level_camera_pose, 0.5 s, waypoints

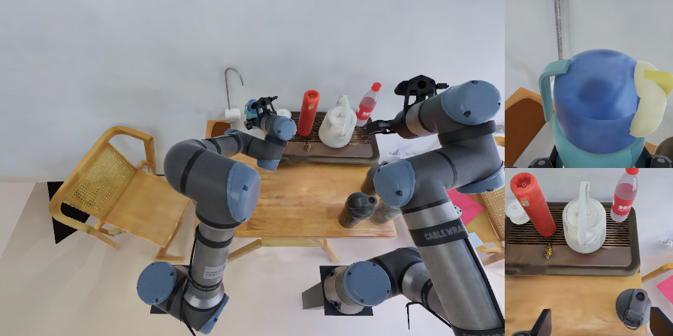R 366 614 460, 1 88 47, 100 0 -2, 88. L -14 901 762, -35 63 69, 89 0 45, 64. Camera 1039, -2 87 49, 100 3 0
R592654365501588547600500498088 L497725441465563569589500545064

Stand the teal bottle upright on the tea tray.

L520723424465563569589500545024
